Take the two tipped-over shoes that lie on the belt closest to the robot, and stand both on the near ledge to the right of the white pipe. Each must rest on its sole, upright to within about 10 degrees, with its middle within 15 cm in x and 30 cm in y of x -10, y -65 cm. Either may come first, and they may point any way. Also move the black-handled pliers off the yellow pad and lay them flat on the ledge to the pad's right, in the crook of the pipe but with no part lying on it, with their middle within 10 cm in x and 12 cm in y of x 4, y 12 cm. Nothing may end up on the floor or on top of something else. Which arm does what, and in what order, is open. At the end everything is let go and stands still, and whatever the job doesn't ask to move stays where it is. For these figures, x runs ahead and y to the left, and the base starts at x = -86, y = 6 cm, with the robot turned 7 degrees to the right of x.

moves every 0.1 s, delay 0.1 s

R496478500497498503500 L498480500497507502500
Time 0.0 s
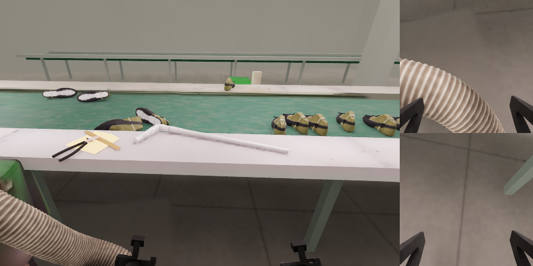C527 R591695364507563578599483504089e585661214 L445692366493562578599513499090e451661215 E500527

R489459500494495506500 L495459501494514504500
R488442502495493508500 L488442503494518506500
R490437506496494507500 L479436506495518507500e425470522
R490442502495494507500 L484434505494520507500e417461526
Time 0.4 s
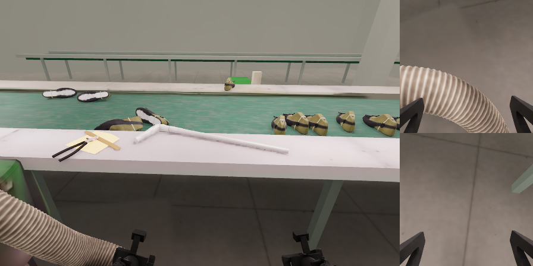C527 R588677364496568573599494511089e592659217 L444681364505569572597515479090e437657217 E500527

R494462501496496503500 L492452503496515505500e433466520
R493458498493494505500e623445529 L490449502495517505500e389437529
R495468495493495504500e608449526 L491461502496511504500e393434529
R493453495491493505500e611438536 L488451501494515506500e378410539
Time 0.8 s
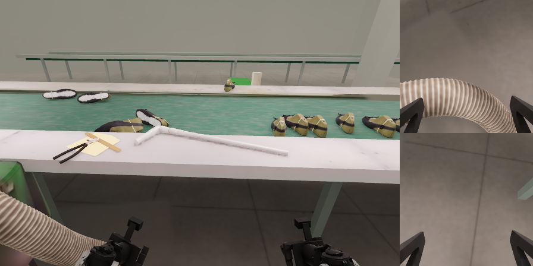C527 R584671362492569572599498513089e608654219 L444672363514572568592516464090e414650222 E500527

R491435495489492507500e614426546 L484437500491520508500e371386549
R489423494488491509500e616411554 L480423500489525509500e369365556
R492434493489492507500e603415548 L477430499490521509500e385373550
R491426492487491508500e597409550 L472420497488524510500e389361551
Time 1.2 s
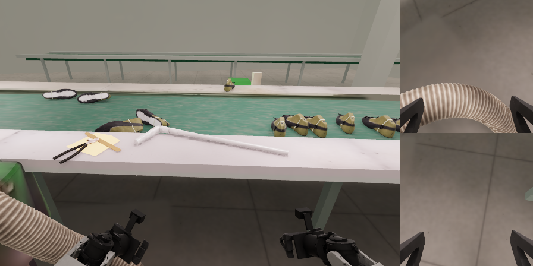C527 R581659364484571569598504518089e627643227 L446664365520575564587517453090e397637229 E500527

R495439491488493506500e584415543 L470430495489520509500e404372542
R495430491488492507500e575414544 L466420494487523510500e412366542
R498442492490494505500e563423535 L465429494489519509500e426380533
R501455494492496503500e551433527 L465439494491514508500e439395525
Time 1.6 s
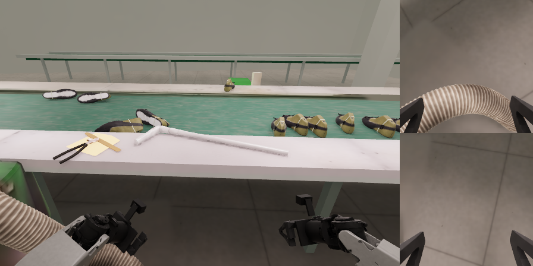C527 R578646363475574562596512524089e643628236 L446654365526579555578517439090e382621238 E500527

R499448495492495504500e539442526 L464430494490517508500e447395525
R494439496492494506500e532443528 L464420495489521509500e455397526
R494452500496495504500e523455521 L469429497491518507500e465413521
R490449500496495505500e518457522 L468420498490521508500e470414523
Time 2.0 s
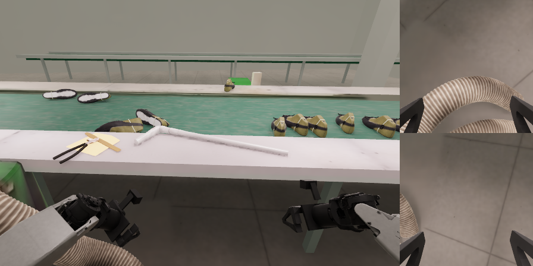C527 R576630362468577555594520527089e654612244 L443644363529584546569515429090e373604244 E500527

R492467498497496503500 L470431499492518507500e476426518
R487460498497496504500e509469517 L466422500491521508500e480426521
R489476497497497503500e509472513 L469431501492518507500e483436517
R481465495495495506500e508467518 L467423502491521508500e488437521
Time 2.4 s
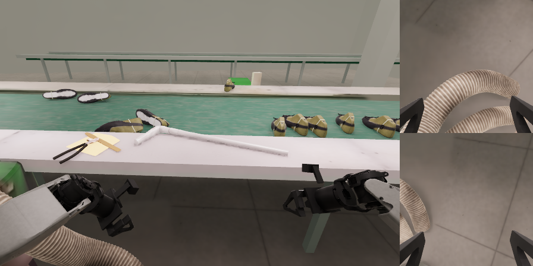C527 R572621360462579548592526531089e658602250 L440634363532587538559513420090e369593248 E500527

R491467500498497504500 L471433501492518507500e490447517
R484457499498496505500e503474518 L467426503491522507500e494447521
R487475497497497503500e504476513 L471436503493518506500e495456517
R478470493495495505500e502474518 L467430504492521507500e499457522
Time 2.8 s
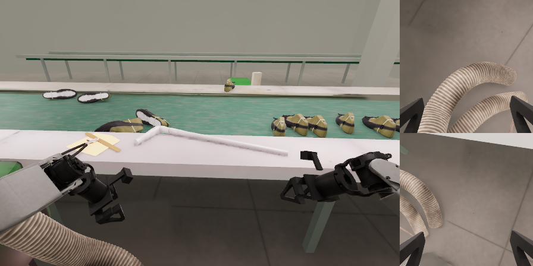C527 R567610359455578544589532533089e659593255 L436624363533590528547510412090e368584252 E500527

R472456493495494506500 L462425506491524508500e503457527
R478461497498496505500 L468437506493520507500e503465523
R474462495497495505500e502465518 L464434507492522508500e506464527
R465468489497493506500e506439515 L459433509491524508500e509457529
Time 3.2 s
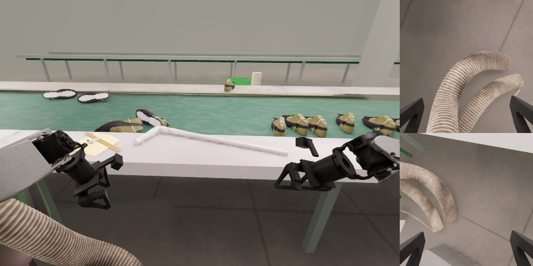C527 R560597357449577539585538536089e659585260 L428612363533593515531504405090e368575257 E500527

R470474489495495505500e508426512 L467446510494519507500e507457522
R464457490498494508500e507412514 L467446511493521507500e510453525
R470458492496496506500e506410512 L476459509495515505500e508455517
R458459487497493509500e502409516 L472457513496515504500e509455518
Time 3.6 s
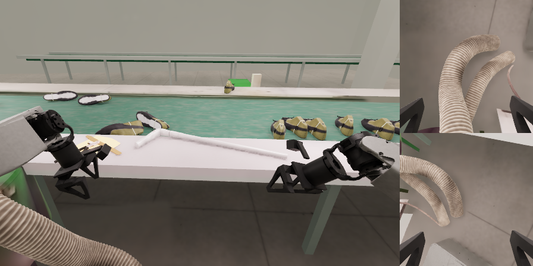C526 R554593357445576534582542538089e660574265 L417600366529596500512497401090e370565263 E500527

R463472486494496506500e501418514 L483468509498510503500
R452470483495493509500e496429518 L480467511498510503500
R460478485493496507500e495441516 L490476506498508502500
R452473483495493508500e489458519 L480474509496511503500
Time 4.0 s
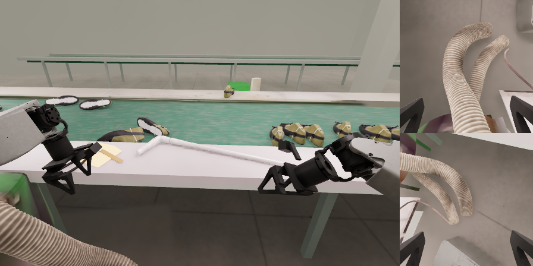C526 R548596353440574529578548539089e662568268 L410602368525596492498492400090e374563267 E500527

R462478487494496505500e488471516 L488479506498509502500e505460509
R461474486496495506500 L479473510497511503500e508452514
R478485489493499502500 L489473507499508502500
R472481487495497504500 L478461514498510503500
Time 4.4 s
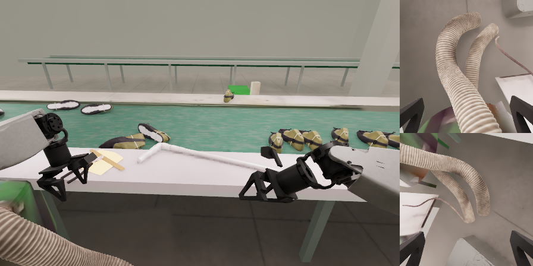C527 R534604347433571524573555542089e656577270 L401615369520596482485485402090e374568271 E500527

R478485490493499501500 L489471509499508501500
R468481487495496504500e481498511 L476469511496513503500e513444519
R477486489492498501500 L485473509498509502500e510452514
R486494490493498500500 L490481507498506502500e508465511
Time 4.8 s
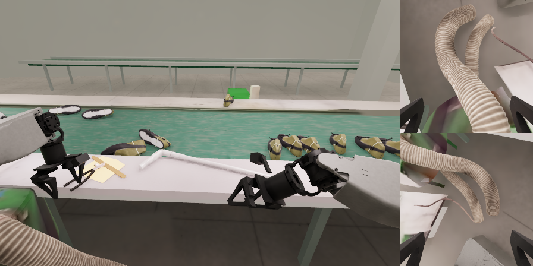C527 R524601346429568519568559543089e653579276 L393613368516596476477480405090e377559272 E500527

R495499493494499499500 L500480508501503501500
R500497498497500499500 L505486505
R499499498 L503498501
R499501498 L502502500
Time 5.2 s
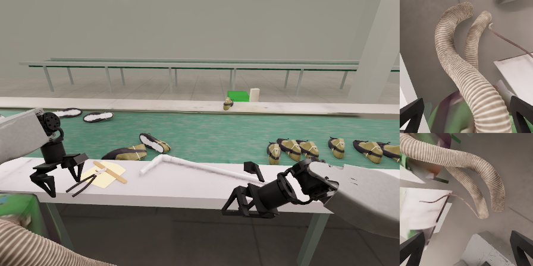C526 R521608346430570517569559541089e648585276 L391614373516596478474482405090e375559278 E500527

R498500498 L502500501
R498501498 L502498501
R499500498 L501498501
hold
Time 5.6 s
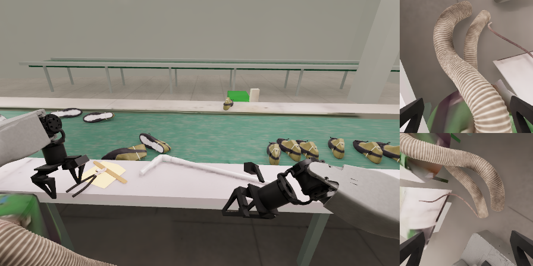C526 R521609345430570516569560541089e648585276 L391614373515596477474482405090e376559278 E500527

hold
hold
hold
E500653
E499653
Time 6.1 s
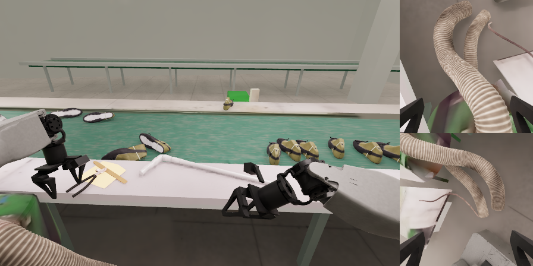C526 R521609345430570516569560541089e648585276 L392614374515596477473482405090e376559278 E500534

E500614
E500538
hold
hold
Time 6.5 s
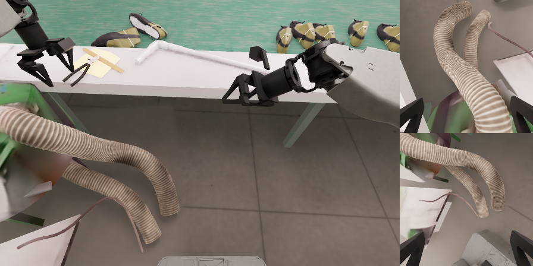C558 R523602337430570516569560541089e650579268 L394608365515596477473482405090e378553270 E500557

B504497500
B509495499
B513493498
B516491498
B517490498
B517490498
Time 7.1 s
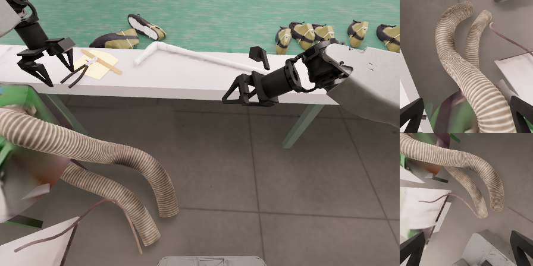C556 R522602339430570516569560541089e649579270 L393608368515596477473482405090e377553272 E500557

B517490498
B517490497
B517490497
B517489497
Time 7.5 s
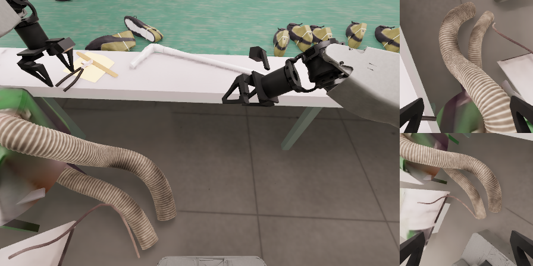C556 R523600343430570516569560541089e649577274 L393606372515596477473482405090e377551276 E500557

B517489498
B517489498
B517490498
B517490497
